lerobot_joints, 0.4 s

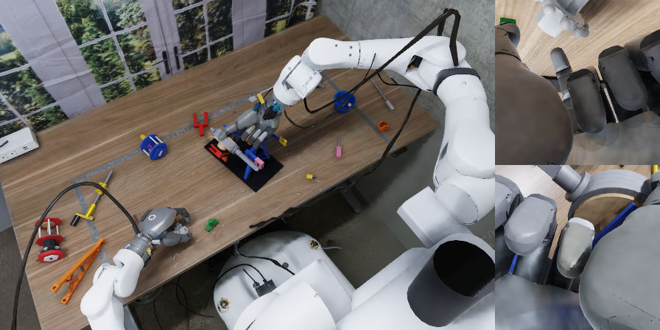R joints 28 -52 -86 -109 141 -47 -46, 479 32 243, -19 91 -37, -9 36 93, 77, tips -69 -111 238, -70 -206 237, -24 -130 145, -1 -129 144, 15 -132 138. L joints 67 60 7 -87 24 -48 -10, 399 237 49, -14 -41 -90, 94 -35 1, 36, tips -57 146 222, -57 191 222, -26 152 124, -7 162 127, 13 158 114. Camera -15 290 1093, 42 -27 -87, -54 -84 0
{"right_j1.pos": 27.7, "right_j2.pos": -51.7, "right_j3.pos": -86.3, "right_j4.pos": -109.2, "right_j5.pos": 141.0, "right_j6.pos": -46.9, "right_j7.pos": -46.5, "right_grip.pos": 81, "right_thumb_x.pos": -69.3, "right_thumb_y.pos": -111.1, "right_thumb_z.pos": 237.8, "right_index_x.pos": -70.2, "right_index_y.pos": -206.1, "right_index_z.pos": 236.9, "right_middle_x.pos": -24.3, "right_middle_y.pos": -130.2, "right_middle_z.pos": 144.8, "right_ring_x.pos": -1.3, "right_ring_y.pos": -129.1, "right_ring_z.pos": 144.4, "right_little_x.pos": 15.1, "right_little_y.pos": -131.5, "right_little_z.pos": 138.4, "left_j1.pos": 67.2, "left_j2.pos": 60.5, "left_j3.pos": 6.7, "left_j4.pos": -86.8, "left_j5.pos": 23.9, "left_j6.pos": -47.6, "left_j7.pos": -10.4, "left_grip.pos": 38, "left_thumb_x.pos": -57.1, "left_thumb_y.pos": 146.1, "left_thumb_z.pos": 222.1, "left_index_x.pos": -57.4, "left_index_y.pos": 190.9, "left_index_z.pos": 221.8, "left_middle_x.pos": -25.7, "left_middle_y.pos": 152.1, "left_middle_z.pos": 124.4, "left_ring_x.pos": -7.4, "left_ring_y.pos": 162.0, "left_ring_z.pos": 127.1, "left_little_x.pos": 13.5, "left_little_y.pos": 157.7, "left_little_z.pos": 113.7}

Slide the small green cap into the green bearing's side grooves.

{"right_j1.pos": 27.7, "right_j2.pos": -51.7, "right_j3.pos": -86.4, "right_j4.pos": -109.2, "right_j5.pos": 141.0, "right_j6.pos": -46.9, "right_j7.pos": -46.5, "right_grip.pos": 37, "right_thumb_x.pos": -69.4, "right_thumb_y.pos": -110.8, "right_thumb_z.pos": 237.8, "right_index_x.pos": -70.1, "right_index_y.pos": -205.9, "right_index_z.pos": 236.9, "right_middle_x.pos": -24.3, "right_middle_y.pos": -130.2, "right_middle_z.pos": 144.8, "right_ring_x.pos": -1.3, "right_ring_y.pos": -129.1, "right_ring_z.pos": 144.4, "right_little_x.pos": 15.1, "right_little_y.pos": -131.5, "right_little_z.pos": 138.4, "left_j1.pos": 69.6, "left_j2.pos": 63.9, "left_j3.pos": 2.8, "left_j4.pos": -96.5, "left_j5.pos": 32.8, "left_j6.pos": -47.8, "left_j7.pos": -8.9, "left_grip.pos": 41, "left_thumb_x.pos": -57.1, "left_thumb_y.pos": 146.1, "left_thumb_z.pos": 222.1, "left_index_x.pos": -57.4, "left_index_y.pos": 190.9, "left_index_z.pos": 221.8, "left_middle_x.pos": -25.7, "left_middle_y.pos": 152.1, "left_middle_z.pos": 124.4, "left_ring_x.pos": -7.4, "left_ring_y.pos": 162.0, "left_ring_z.pos": 127.1, "left_little_x.pos": 13.5, "left_little_y.pos": 157.7, "left_little_z.pos": 113.7}
